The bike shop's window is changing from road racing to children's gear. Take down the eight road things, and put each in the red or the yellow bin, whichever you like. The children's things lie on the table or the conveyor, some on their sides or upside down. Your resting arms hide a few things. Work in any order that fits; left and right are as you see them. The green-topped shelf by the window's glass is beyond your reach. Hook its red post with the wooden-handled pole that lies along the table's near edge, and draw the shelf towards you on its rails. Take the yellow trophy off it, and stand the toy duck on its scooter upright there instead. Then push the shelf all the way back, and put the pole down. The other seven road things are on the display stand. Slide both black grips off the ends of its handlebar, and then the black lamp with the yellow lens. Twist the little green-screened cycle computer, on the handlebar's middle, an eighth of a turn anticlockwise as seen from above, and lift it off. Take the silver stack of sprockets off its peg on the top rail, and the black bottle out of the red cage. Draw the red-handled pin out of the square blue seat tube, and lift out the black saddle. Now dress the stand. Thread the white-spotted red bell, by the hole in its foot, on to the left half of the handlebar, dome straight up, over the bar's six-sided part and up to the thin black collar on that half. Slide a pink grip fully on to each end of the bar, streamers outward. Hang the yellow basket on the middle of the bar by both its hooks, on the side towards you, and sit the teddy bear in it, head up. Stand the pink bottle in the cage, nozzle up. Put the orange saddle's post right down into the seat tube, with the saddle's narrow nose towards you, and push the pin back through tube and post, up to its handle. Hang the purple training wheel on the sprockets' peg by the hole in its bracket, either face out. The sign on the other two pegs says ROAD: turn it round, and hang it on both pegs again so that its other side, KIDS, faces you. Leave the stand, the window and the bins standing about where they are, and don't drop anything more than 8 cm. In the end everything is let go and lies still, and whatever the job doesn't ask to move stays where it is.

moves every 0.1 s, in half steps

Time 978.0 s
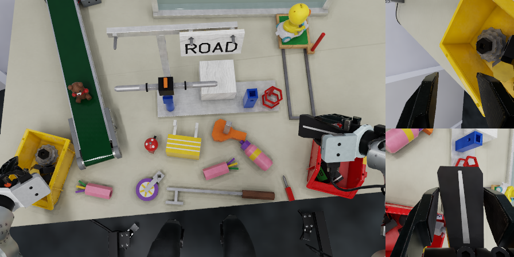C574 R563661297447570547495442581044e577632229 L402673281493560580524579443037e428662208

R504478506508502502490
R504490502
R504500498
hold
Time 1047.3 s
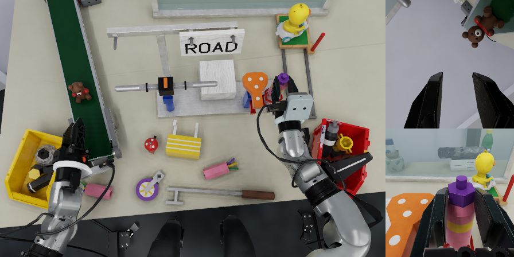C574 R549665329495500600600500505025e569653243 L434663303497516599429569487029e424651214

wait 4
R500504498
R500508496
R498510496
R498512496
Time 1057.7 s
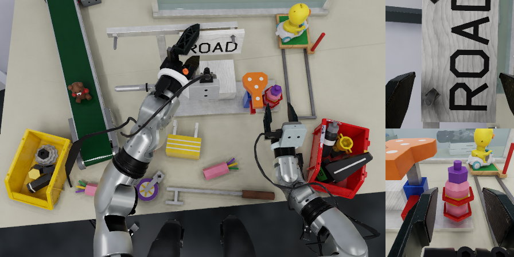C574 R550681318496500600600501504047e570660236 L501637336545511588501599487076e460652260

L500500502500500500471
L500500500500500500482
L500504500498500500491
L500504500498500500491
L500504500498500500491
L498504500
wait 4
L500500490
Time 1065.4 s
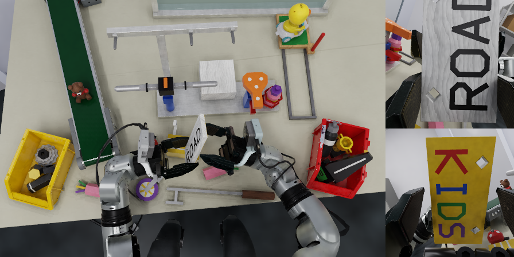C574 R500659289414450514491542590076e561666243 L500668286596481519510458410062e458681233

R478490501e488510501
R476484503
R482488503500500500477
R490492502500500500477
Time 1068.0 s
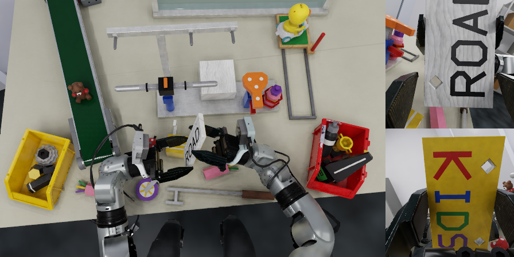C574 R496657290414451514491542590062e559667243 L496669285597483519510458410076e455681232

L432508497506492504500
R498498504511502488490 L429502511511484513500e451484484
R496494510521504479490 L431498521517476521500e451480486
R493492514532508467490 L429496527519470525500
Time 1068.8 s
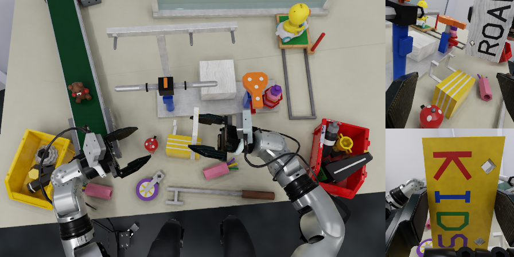C574 R495656294404474511507517598062e562660247 L468670293587504549548477415076e441675228

R495490516536510466490 L358482544505438518500
R497490518536512466490 L350478539505434518500
R497490518538512466490 L350476535505434522500
R499488522540512464490 L363476526505440524500
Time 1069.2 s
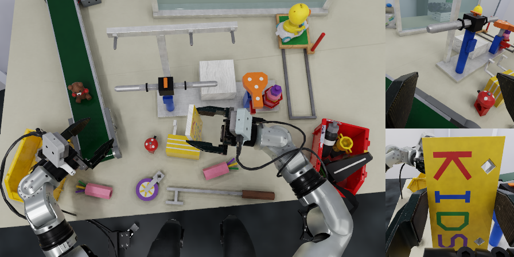C574 R495655296401493513513494599062e563654249 L444666300563512577578488438076e437672227

R499486524544514462490 L379478521505446524500
R499484526544514462490 L403482514505458520500
R501486526544516462490 L420484508505466518500
R503488526540516464490 L450486504504478510500
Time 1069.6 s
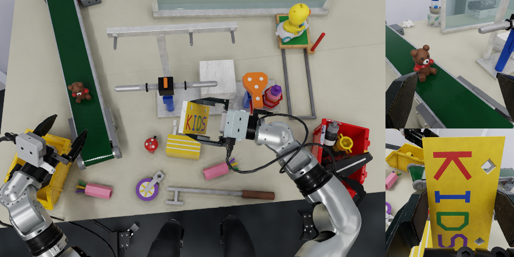C574 R495653300403511521516467593062e564648250 L430664302543516589590498457076e435670226

R503486526540516466490 L472490501504488506500
R505484526538516466490 L486492499502494502500
R505484526540516466490 L490492498
R509482530540518466490 L490492498
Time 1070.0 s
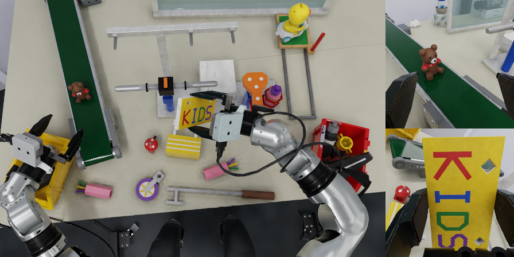C574 R495651304409525532513444582062e564643251 L428664302540517590591499459076e434669226

R509482532542520466490 L490492498
R512476537546524464490 L492494500
R512474539548528462490 L494498500
R516468541550534462490
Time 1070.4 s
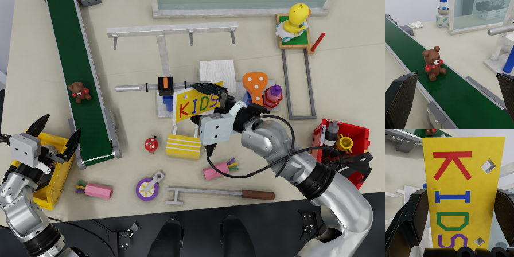C574 R496648309420533550508423564062e563638252 L427663302539516590592500460076e434669226

R520466543552538462490
R522464543547538468490
R524464541545538474490
R518462535541536480490e475498519
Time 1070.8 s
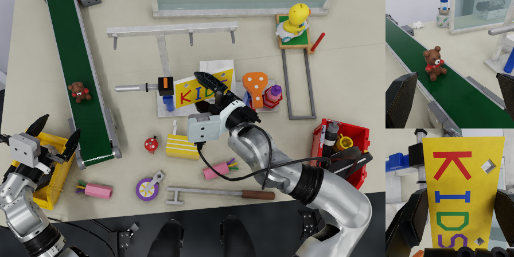C574 R499644314439532572502409542062e560634254 L427663302539516591592500460076e434669226

R519462533539536484490
R520454535539536486490
R522450537541538488490
R522456539534536492490
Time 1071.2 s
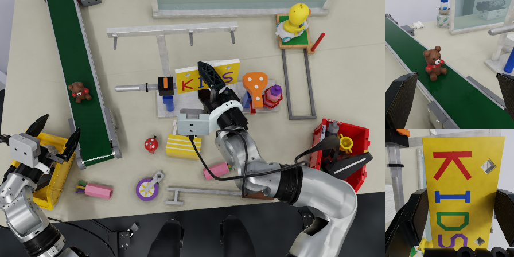C574 R500640319456522587499403524062e555634258 L427663302539516591592500460076e434669226

R522462541530536493490
R520466539522526497490
R517472533516518499490
R509476526512508501490
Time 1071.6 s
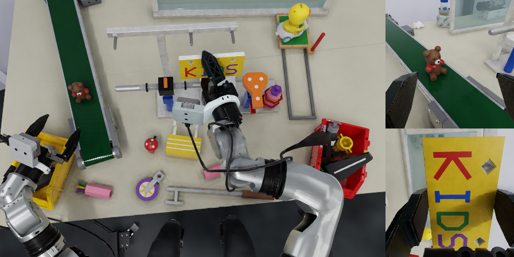C574 R503639325469517593499402517062e550634260 L427663302539516591592500460076e434669226

R501478524510504500490
R497476516510502500490
R498476510510500500490
R498474504510500500490
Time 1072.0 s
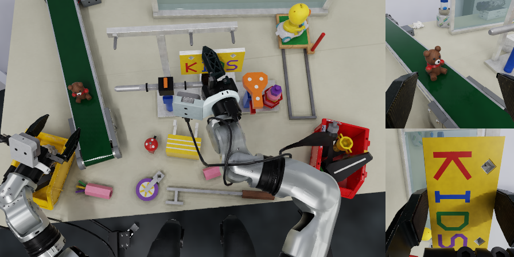C574 R503639327469517594499401517062e549635260 L427663302539516591592500461076e434669226

R498476502510500500490
R502476504510502500490
R500476504510502500490
R500480502508502502490
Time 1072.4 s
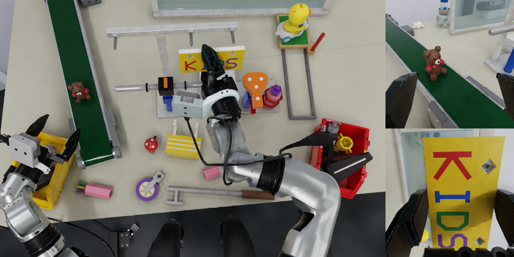C574 R503637327469514594499401514062e549634261 L427663302539516591592500461076e434669226

R500488500
R498492500
hold
hold
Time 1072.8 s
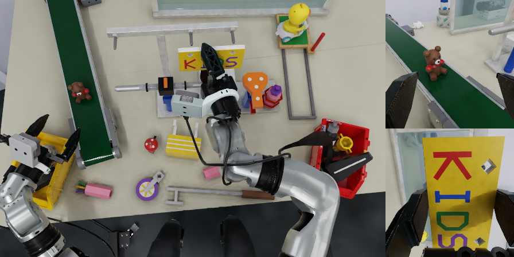C574 R502636327469512594499401513062e549634261 L427663302539516591592500461076e434669226

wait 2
R502500502498500500490
R504498502494500500490
R504500504494500500490
R506502506
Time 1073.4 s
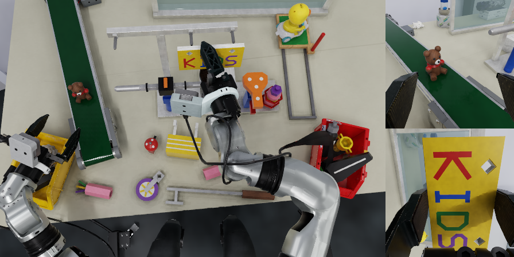C574 R502635327469513594499401514062e548634261 L427663302539516591592500461076e434669226

R510506510
R508506510
R506506510
R504506510
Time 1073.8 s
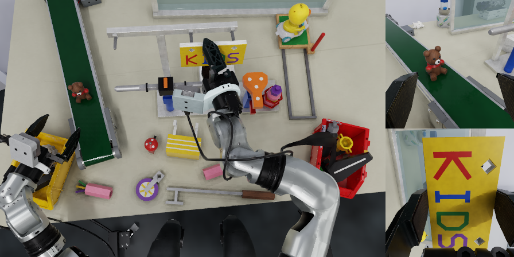C574 R503635329470513594500401514062e548634261 L427663302539516591592500461076e434669226

R502506510
R500506510
R500506510
R500506510
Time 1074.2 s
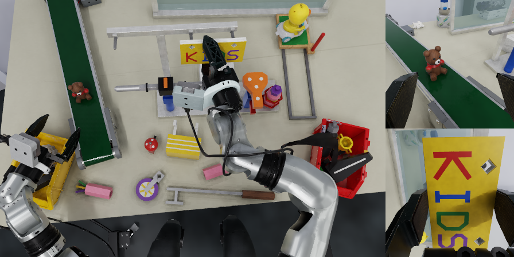C574 R503636331470514594500401515062e548634261 L427663302539516591592500461076e434669226

R500504506
R500504502
hold
hold
hold
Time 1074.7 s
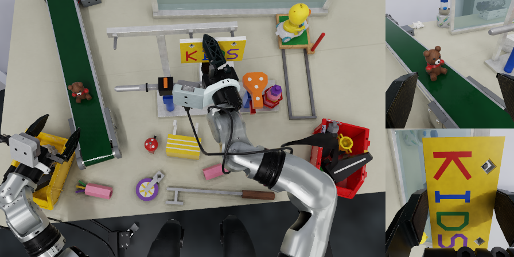C574 R503636331470514594500401515062e547634261 L427663302539516591592500461076e434669226

R500504504
R500504508498498500490
R500504510
R498504510
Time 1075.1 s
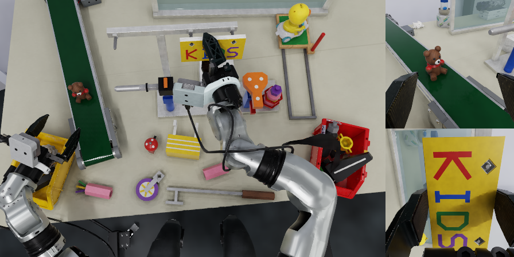C574 R503636332469514594500401515062e547634261 L427663302539516591592500461076e434669226

R500504510496500500490
R500504510
R500506510
R499506512
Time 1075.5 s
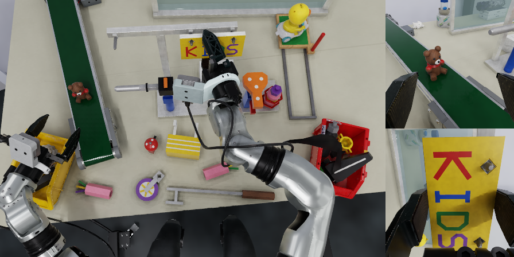C574 R503636334470515594499401516062e546634261 L427663302539516591592500461076e434669226

R500504508
R498502504
R500502500
hold
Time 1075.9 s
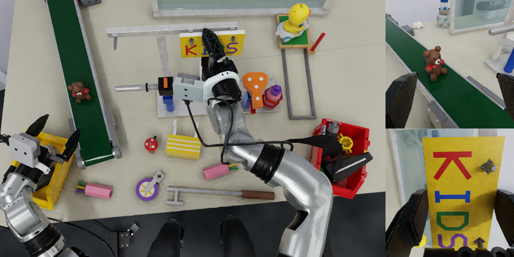C574 R503637335469516594499401516062e546634262 L427663302539516591592500461076e434669226

hold
R500500500
R502498498
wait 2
R504500500500502500521
R504500500500502500521
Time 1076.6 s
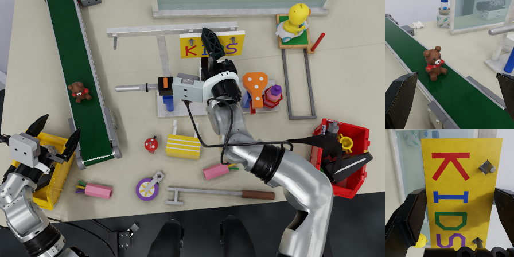C574 R503636335469516594499401516073e546634262 L427663302539516591592500461076e434669226

R504500500500500500515
hold
hold
hold
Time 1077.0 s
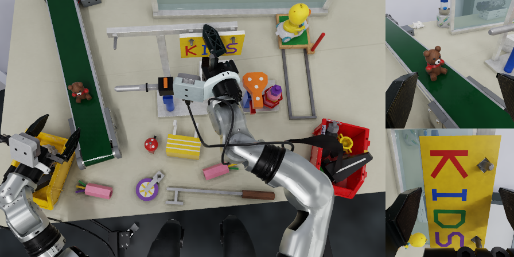C574 R503636335469515594499401516081e546634261 L427663302539516591592500461076e434669226

hold
hold
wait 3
R507498482 L512506491496510510500
R514494463 L527514483493520520500
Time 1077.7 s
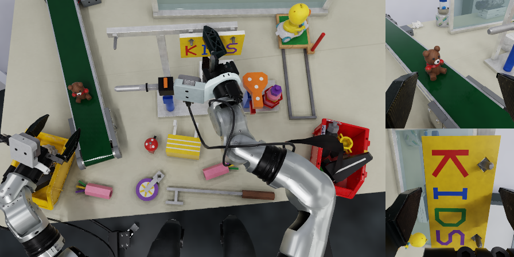C574 R504636333469516594499401516081e548634261 L428663302541518589591502458076e433668225

R519496445498500506500 L543526472488534534500
R515500437498496510500 L556536464484542539500
R510522446489492522500 L562540457482548543500
R512534460482490533500 L566542451482554543500
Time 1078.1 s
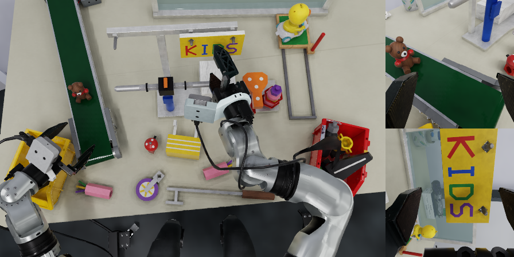C574 R508640324467518593506402521081e555636257 L437669295556537574575516436076e431666222

R517544477476492541500 L564544447484556541500
R525542483478494543500 L563546445484558539500
R541532488486500545500 L561544445486556535495
R558526491494508546500 L557542445486554533495e485474487
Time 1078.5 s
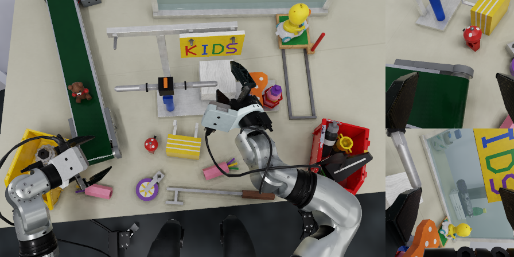C574 R516650321462522590529411535081e563644252 L448676286566557549544524413073e429663221

R579512484508518544500 L551540444489548528500e485472485
R593508476518524541500 L547536446489546520500
R606502465525528533500e546546420 L550536450487542511500
R608494457527530529500e540538416 L546540448486542509500
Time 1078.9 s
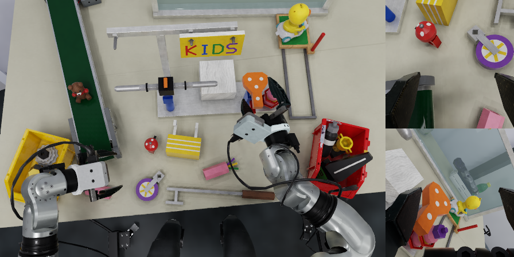C574 R534658317475511596553419523081e571652239 L456682277568569525515521403072e427659219

R612496457517530521500 L542552450480532505500e494486500
R614496459507530514500 L538564452474522501500e496488500
R598510466493522516500 L534562461470508495500
R585520472485518519500 L529554477472496491500
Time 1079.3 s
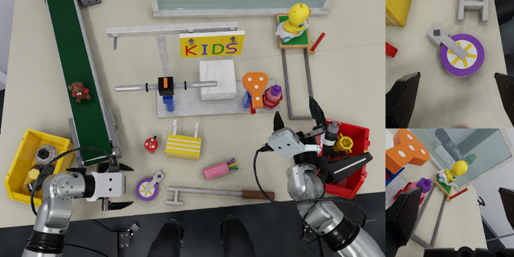C574 R554661309492510599563424513081e577653226 L462693269569573506501507400072e426658220

R567520481483514519500 L514530493482492491500
R555516484485510517500 L504516498490494496500
R530508491492506510500 L500504500e496490500
R514502497 Le496490500
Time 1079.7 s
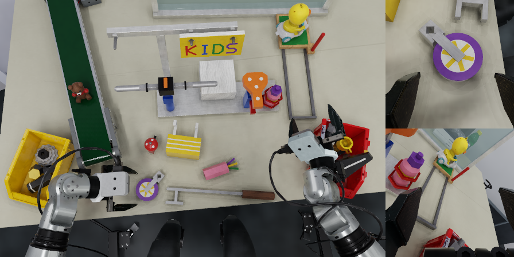C574 R563664307497517599570430514081e578651221 L463696268569572503503501400072e427659221

hold
L504496504
L500496504
L498498504
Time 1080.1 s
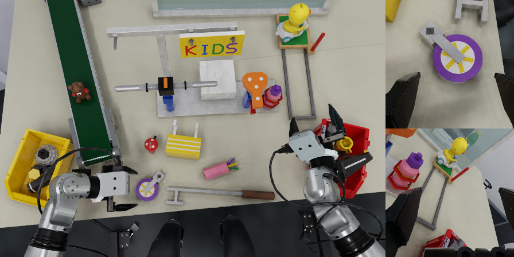C574 R563664307497517599571430514081e578651221 L463696268570571504504501400072e427659221

hold
hold
hold
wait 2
L512510497
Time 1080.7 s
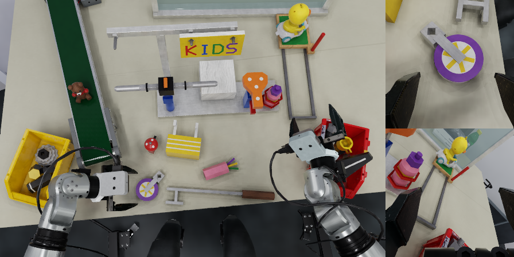C574 R563664307497517598571431514081e578651221 L463696269570571504505501400072e427659221

L522518495
L520520493
L516524493
L516522495
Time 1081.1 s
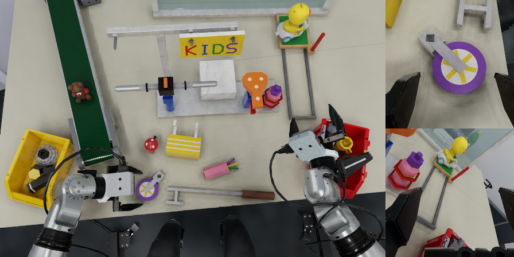C574 R563664307497517598571431514081e578651221 L467698269571570505505502400072e427660221

L516522495
L512516497
L512514499
L512514499
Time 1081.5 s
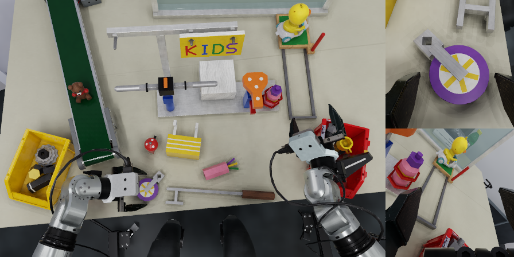C574 R563664307497517598571431514081e578651221 L469700269571570505505501400072e428662221

L514516497
L514518497
L510512496
L506508498500502502475
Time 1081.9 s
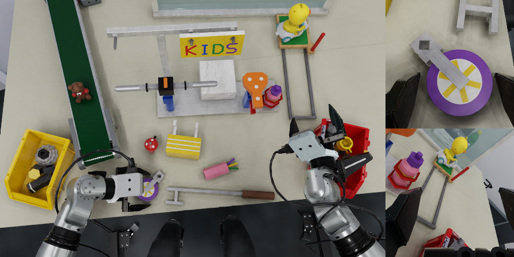C574 R563664307497517598571430514081e578651221 L471702269571570504505501400067e429663221

L502506498500500502475
L502504498500500502485
L502504496500502502491
L502504496500502502491
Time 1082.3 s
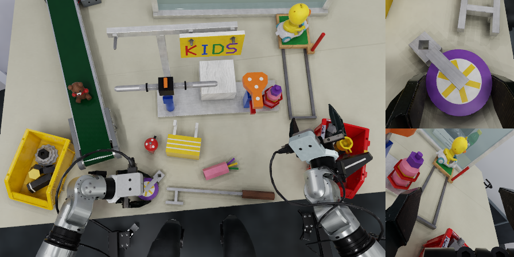C574 R563664307497517598571430514081e578651221 L471702269571571505505502400056e429663221

L502504496500502502491
L500504496
L500504496
L500504496
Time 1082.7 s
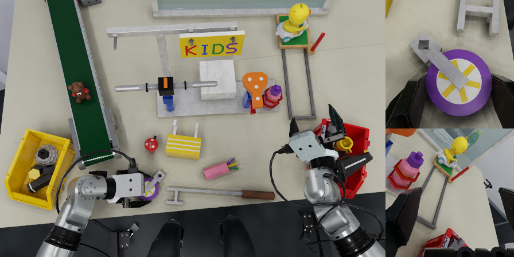C574 R563664307497517598571430514081e578651221 L471702269570571505504502400056e429663221

L500504496
L500504496
L500504498
L498504498
L498504498
L498504498
L498504498
L498504498
L498504498
L498504498
L498480498
L498458496
L501436514510500494490
L506420538527502485490
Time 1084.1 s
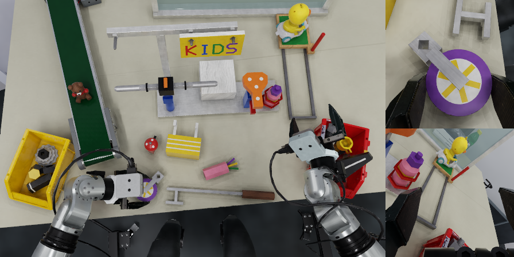C574 R563664307497517598571430514081e578651221 L470697269570571505505503400056e428661221

L505422556541500482490
L501424564549500482490
L501422574555494480490
L498418578559492481490
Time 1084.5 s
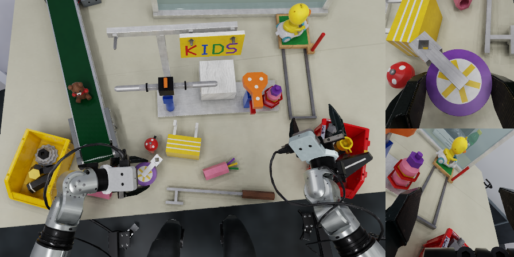C574 R563664307497517598571430514081e578651221 L471687278576561523507527404056e429662222

L496408586567488479490
L492400594573484477490
L488394594573478475490
L484390591573474473490
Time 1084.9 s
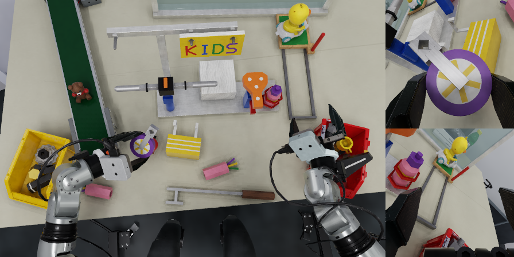C574 R563664307497517598571430514081e578651221 L471673293579536550522559422056e432666225

L480388585571470471490
L478386581571470471490
L475388575567468469490
L473386571564466467490
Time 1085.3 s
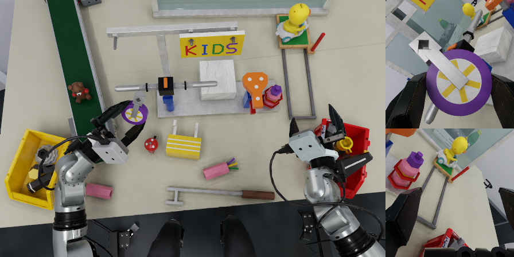C574 R563664307497517598571430514081e578651221 L468657308570499571547577456056e438670232

L471396561556466466490
L476406553547470468490
L478422543539474472490
L482434537533478475490
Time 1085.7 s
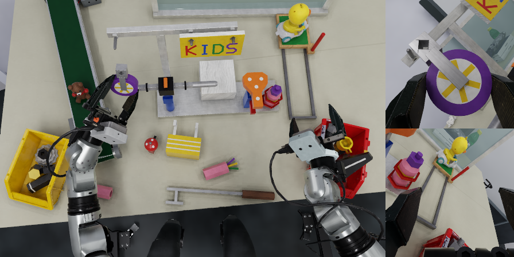C574 R563664307497517598571430514081e578651221 L464644318553469579566574485056e444671239

L487454527523486485490
L495466522514492491490
L497476516510498496490
L501478516508500496490
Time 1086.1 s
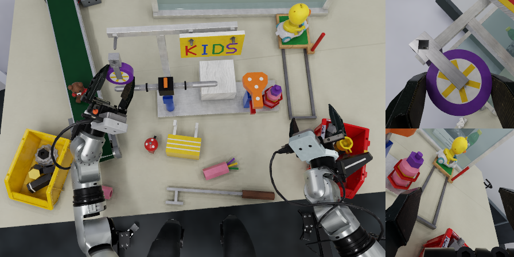C574 R563664307497517598571430514081e578651221 L462642322546462580570571493056e446670242

L504478508508502498490
L508478502508502498490
L508476496508504500490
L508474496508504500490
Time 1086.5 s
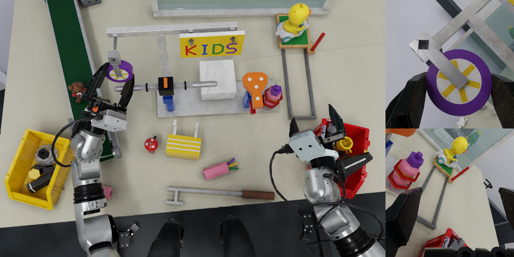C574 R563664307497517598571430514081e578651221 L462643324546463581570571493056e447670244

L508474496508504498490
L506474496508502498490
L504480496506502498490
L502486496
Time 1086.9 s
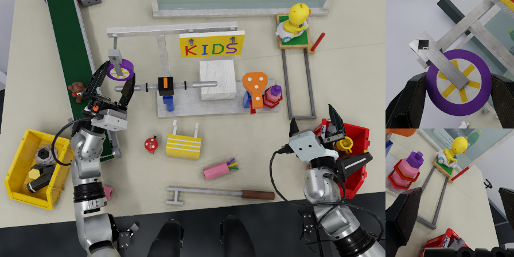C574 R563664307497517598571430514081e578651221 L463641323546461579570571494056e447669244

L502490498
L500494498
hold
hold
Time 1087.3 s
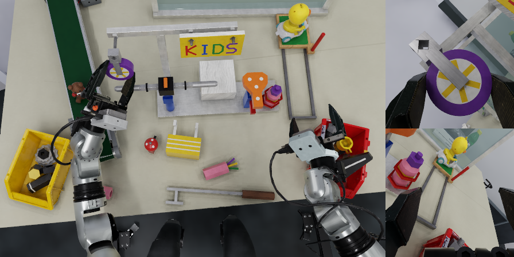C574 R563664307497517598571430514081e578651221 L463640323547460579571570494056e447669244

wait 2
L500500502
L500500504
L500500508
L500504510
L500506510
